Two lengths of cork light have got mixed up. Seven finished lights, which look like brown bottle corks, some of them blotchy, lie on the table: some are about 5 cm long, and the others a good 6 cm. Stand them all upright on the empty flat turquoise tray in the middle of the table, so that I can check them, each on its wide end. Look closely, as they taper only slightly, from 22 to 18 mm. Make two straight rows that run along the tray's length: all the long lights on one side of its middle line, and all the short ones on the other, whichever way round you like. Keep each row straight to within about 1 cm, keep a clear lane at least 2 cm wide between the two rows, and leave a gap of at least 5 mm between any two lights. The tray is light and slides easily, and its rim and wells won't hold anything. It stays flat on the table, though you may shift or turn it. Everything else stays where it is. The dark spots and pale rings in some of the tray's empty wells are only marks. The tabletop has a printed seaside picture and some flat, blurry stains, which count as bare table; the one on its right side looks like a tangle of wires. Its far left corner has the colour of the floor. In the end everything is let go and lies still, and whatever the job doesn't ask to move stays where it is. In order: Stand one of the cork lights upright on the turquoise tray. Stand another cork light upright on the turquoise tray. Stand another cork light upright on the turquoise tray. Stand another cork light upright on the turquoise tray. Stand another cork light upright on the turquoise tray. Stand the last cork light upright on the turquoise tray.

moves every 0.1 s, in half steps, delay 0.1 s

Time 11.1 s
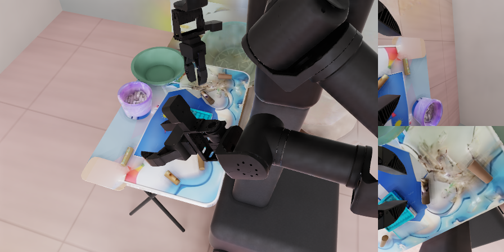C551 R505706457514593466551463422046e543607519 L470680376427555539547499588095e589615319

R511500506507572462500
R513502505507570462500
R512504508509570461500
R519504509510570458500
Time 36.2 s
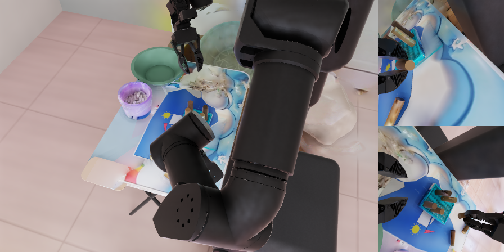C551 R502700465527568432407500464033e557618516 L498709398505582558425541448018e511615295

L447478548484456455490
L453482543481454452490
L458486538480454450490
L466488537480456450490
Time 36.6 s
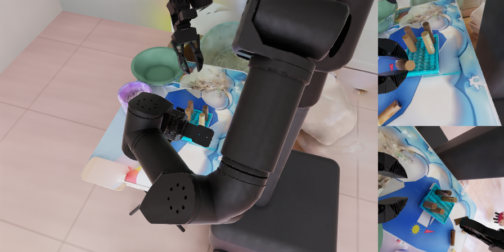C551 R502700465527568432407500464033e557618516 L492706407520585549466553423018e506625308

L473494532475456450490
L481496530474458450490
L488498527473460449490
L494500525472462447490
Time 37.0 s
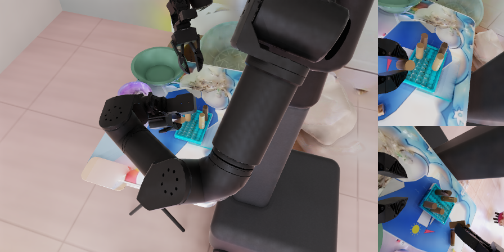C551 R502700465527568432407500464033e557618516 L489704413538582543512542410018e503631320

L498502525470464448490
L501506522473470453490
L503510516475476459490
L500510509481484471490
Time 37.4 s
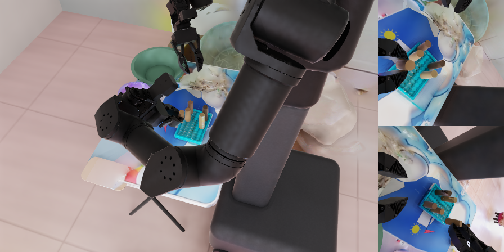C551 R502700465527568432407500464033e557618516 L491706417558572538545511411018e502635330

L497506508488490483490
L495502504495496494490
L495498502
L492496501
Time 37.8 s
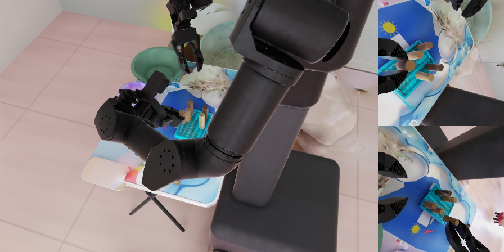C551 R502700465527568432407500464033e557618516 L492708418564568537551499414018e502636334

L492496501
L495496502
L495496502
L496496502
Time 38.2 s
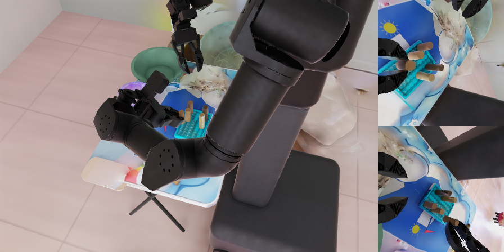C551 R502700465527568432407500464033e557618516 L491707418564568537551499414018e501636334

L496496502
hold
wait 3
L505508502
L511518504
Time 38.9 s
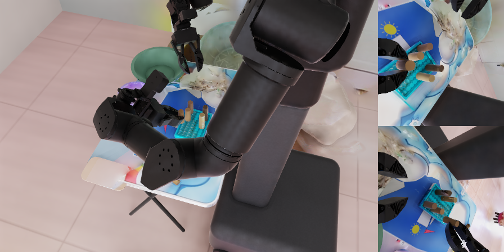C551 R502700465527568432407500464033e557618516 L491707419563568537551500414018e501636335

L515530504501500502490
L517536503
L513532501
L509526500
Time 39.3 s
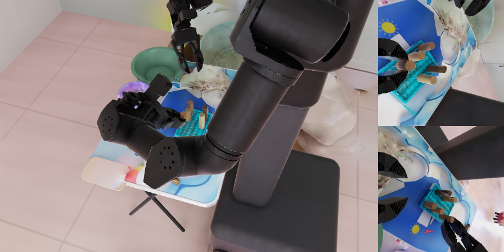C551 R502700465527568432407500464033e557618516 L493712420563568538551501414018e502636337

L504516498498500501517
L502508499498500501517
L500504500500500500514
L502504499500500500506
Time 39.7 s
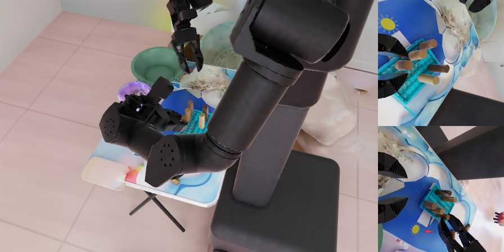C551 R502700465527568432407500464033e557618516 L493715420563569537551500414030e502637338

hold
hold
hold
L496488495
L490472491
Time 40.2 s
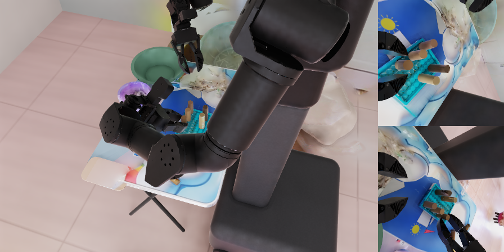C551 R502700465527568432407500464033e557618516 L493714420563569537551500414034e502636337

L467460464498504505500
L448454438494508511500
L429464414493512518513
L423476405492516521513
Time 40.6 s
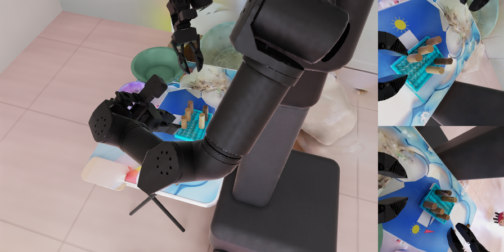C551 R502700465527568432407500464033e557618516 L486707410561573532547500412035e500634331

L431494408489514520509
L437506418490512517500
L463516446494510511500e474476490
L479522472496506506500e479484498
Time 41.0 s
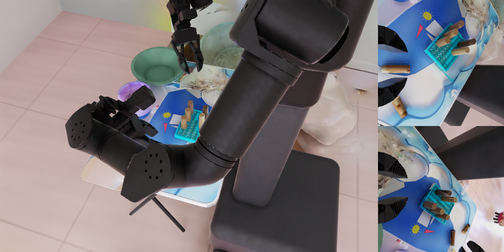C551 R502700465527568432407500464033e557618516 L474707394553582522538500407046e495628325

L492514488
L497504497
hold
hold
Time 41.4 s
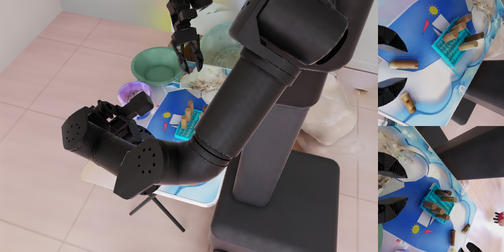C551 R502700465527568432407500464033e557618516 L472709391552583519536500407046e492627326

L501514502
L503528501
L504542498
L502548499
L502540499
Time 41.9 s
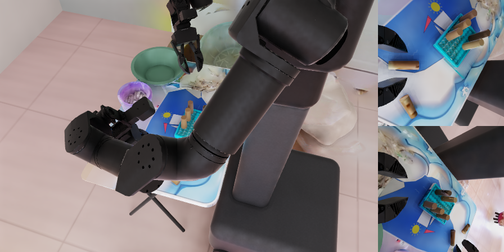C551 R502700465527568432407500464033e557618516 L473715391552583520535500406046e492628329

L499530498
L497518499498500501460
L497510499498500501460
L498504501500500500465
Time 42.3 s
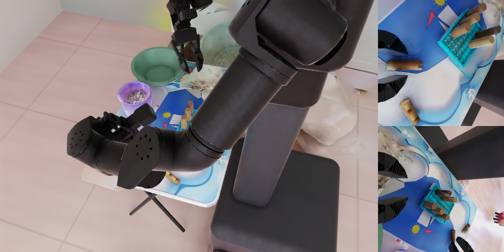C551 R502700465527568432407500464033e557618516 L473721391552583519535499406027e491628334

L500502500500500500484
L500502500500498500484
L500502500500498500484
L500488500
L500474500503500501490
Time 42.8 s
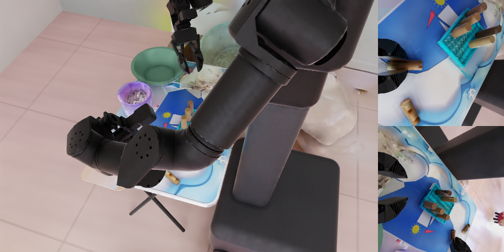C551 R502700465527568432407500464033e557618516 L473721391552583519535499406018e491628333

L515464504517512519490
L531464510531522535490
L550468513536530545490
L558470518538534551490
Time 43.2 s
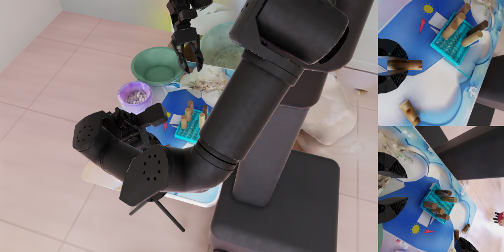C551 R502700465527568432407500464033e557618516 L475714393538588527524519405018e497626320

L563470518536536552490
L563472518533536553490
L564474520529534555490
L565476519525534557490
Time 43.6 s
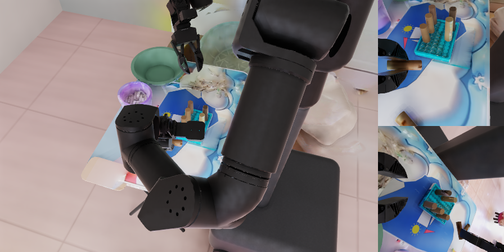C551 R502700465527568432407500464033e557618516 L485709397510589544486545412018e508621303

L565476519523532556490
L567478518520530555490
L567482518515528554490
L567486518513526553490
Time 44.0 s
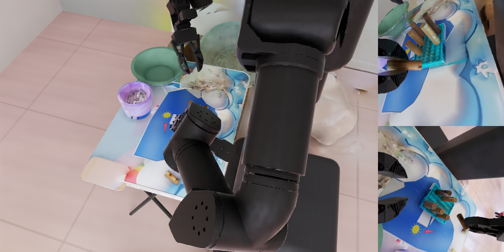C551 R502700465527568432407500464033e557618516 L494705402482580558447541426018e519615293

L563490518510524552490
L561494514507522554490
L550502515505518550490e556520508
L542512512502514545490e552526514
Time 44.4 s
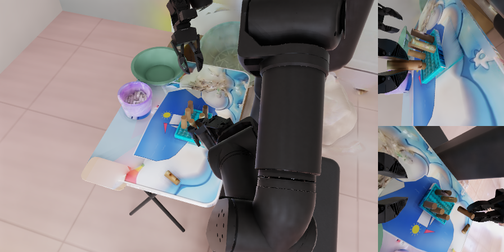C551 R502700465527568432407500464033e557618516 L503701406461563568421516440018e528616291

L524516505500508530490
L514518502499504518490
L503510501500502509490
L504506498
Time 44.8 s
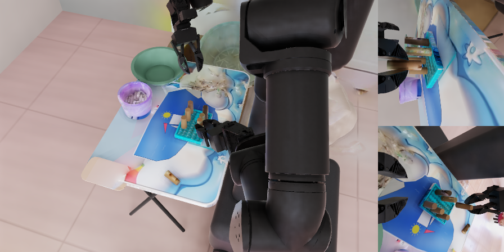C551 R502700465527568432407500464033e557618516 L507703408453553571416500445018e534620293

hold
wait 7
L498508505
L494516511
L490522517
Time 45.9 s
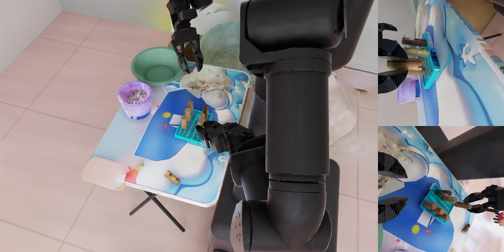C551 R502700465527568432407500464033e557618516 L507705408454553571416500446018e535621294

L488528516
L492526512
L494520507
L498512505499500503518
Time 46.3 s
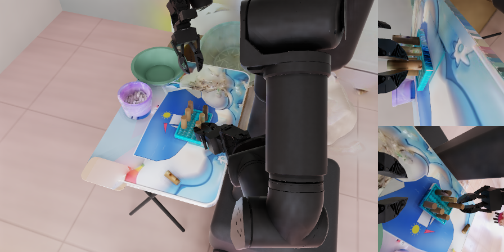C551 R502700465527568432407500464033e557618516 L506710410454553571416500445018e535624298

L497504503499500503518e485504507
L499500503500500500515e484502503
L496500502501500502506
hold
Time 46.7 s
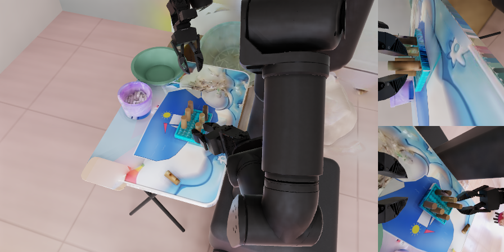C551 R502700465527568432407500464033e557618516 L506711411453553571416499445033e534625298

hold
hold
hold
L503486497
L508472492
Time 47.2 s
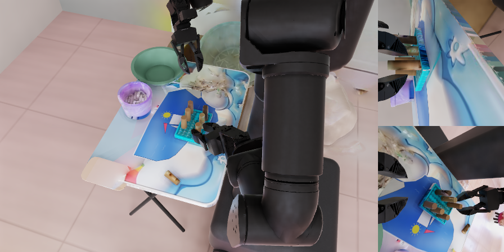C551 R502700465527568432407500464033e557618516 L505711411453553571416498445034e534624298

L497464460496496495500
L483460431493492490500
L459470409490486491512
L447484401489484490512
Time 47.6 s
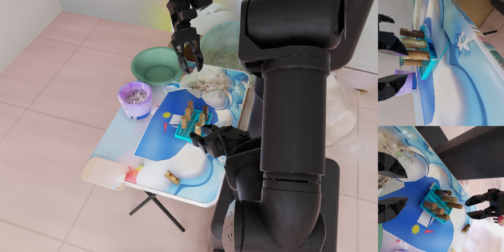C551 R502700465527568432407500464034e557618516 L503704400452557566419500441035e530616291

L444496398489482490510
L440500400488482492500
L448508412488484492500
L451512423489484494500
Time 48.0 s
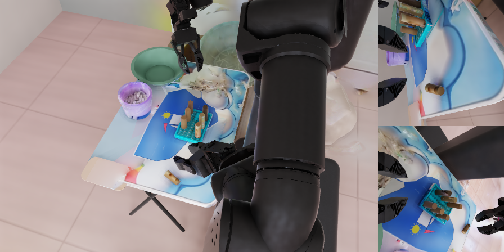C551 R502700465527568432407500464034e557618516 L492704380449566554428501431046e524604284

L468518453494488496500
L482522475495494498500
L494514492
L496502500
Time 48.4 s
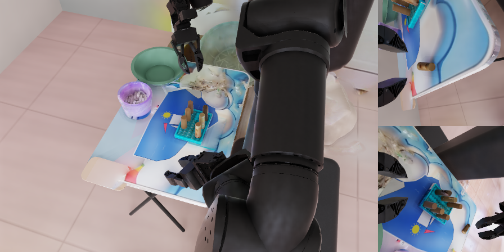C551 R502700465527568432407500464034e557618516 L486708371447571547433499426046e522600283

L497500499
hold
L496514502
L493528503
L493540503
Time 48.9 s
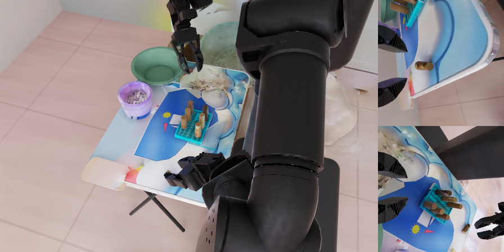C551 R502700465527568432407500464034e557618516 L486710371447571547433499426046e522602284

L494548501500498500500
L496542500
L497530499
L497518499500500500460
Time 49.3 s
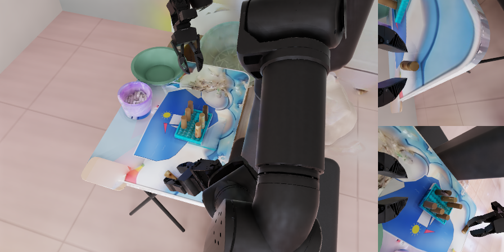C551 R502700465527568432407500464034e557618516 L485718372447571547434500425046e525609287

L500512500500500500460
L498504501501500502464
L498500501500500500483
L498500501500500500483
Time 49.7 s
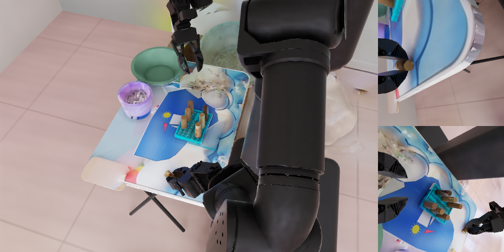C551 R502700465527568432407500464034e557618516 L485720372447570547434499425018e526610287

L498500501500500500483
L499486503501500497490
L499470503502498495490
L498462521508490473490
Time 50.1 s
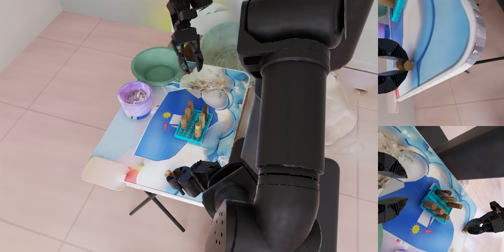C551 R502700465527568432407500464034e557618516 L485718372447571547434501425018e525609287

L502464539512482449490
L491458559514476439490
L486464563513474435490
L484466566509472437490
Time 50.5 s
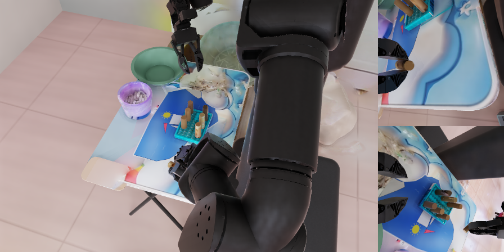C551 R502700465527568432407500464034e557618516 L487713379473585546453530417018e518606287

L480470564505470437490
L481476561499470435490
L478480560495468434490
L480484559491468436490
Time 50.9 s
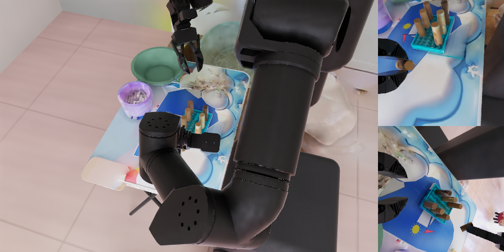C551 R502700465527568432407500464034e557618516 L488708392508589544494545411018e511616296

L486488557487468436490
L492492556481470434490
L494494555479470433490
L497500547478476442490
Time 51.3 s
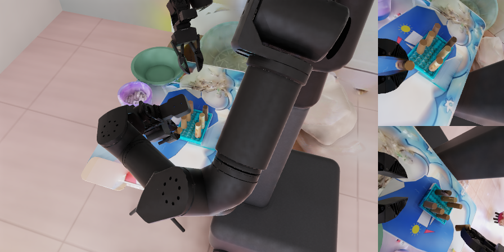C551 R502700465527568432407500464034e557618516 L487705403542581541534527410018e504627313

L499508538479480448490
L502510523485486465490
L500514511489492481490
L501508502493496490490
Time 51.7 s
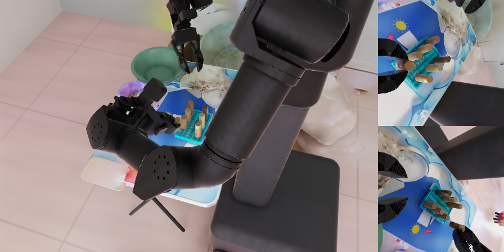C551 R502700465527568432407500464034e557618516 L488706410562569538550503413018e499632327

hold
hold
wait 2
L505510502
L511518504
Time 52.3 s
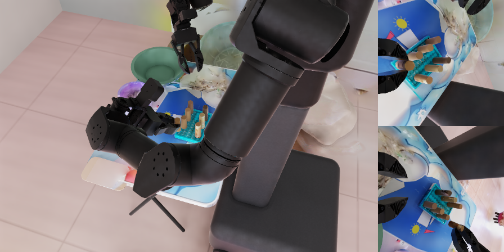C551 R502700465527568432407500464034e557618516 L488707410563568537551499414018e499633329

L514526507
L516532506
L512530503
L508524499
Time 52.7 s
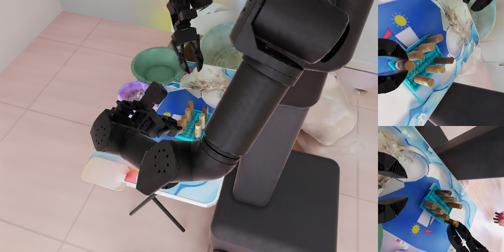C551 R502700465527568432407500464034e557618516 L490712412563568537551499414018e500634331

L502514499499500503517
L500506500499500503517
L501502502500500500515
L502502499500500500506
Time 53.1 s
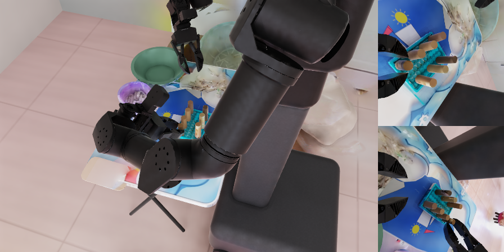C551 R502700465527568432407500464034e557618516 L490715412563569537551499414030e500634333

hold
hold
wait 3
L496490495
L490478493
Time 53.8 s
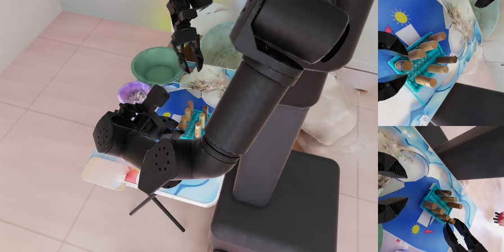C551 R502700465527568432407500464034e557618516 L491714412563569537551499414034e500634332

L478460475
L467448456
L458456429
L458468416
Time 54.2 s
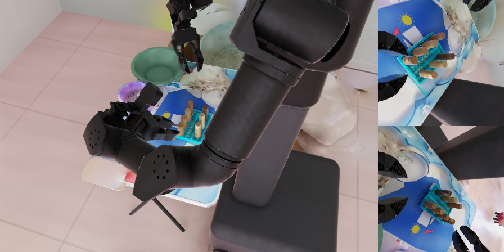C551 R502700465527568432407500464034e557618516 L486706405563568537551499414034e499631326

L463478416
L466482428
L476488451
L483490471
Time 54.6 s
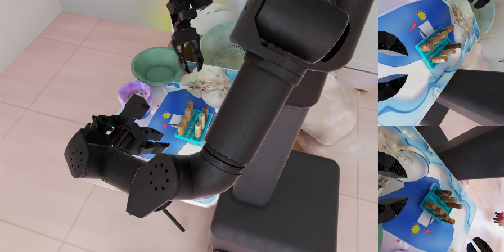C551 R502700465527568432407500464034e557618516 L479702389563569537551499414034e498627319

L491494489e488486492
L493498494e489488494
L497500497
hold
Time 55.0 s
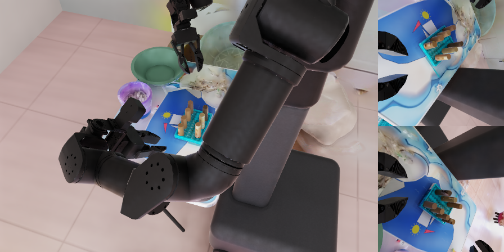C551 R502700465527568432407500464034e557618516 L478701387563569537551499414034e496625317

hold
hold
hold
hold
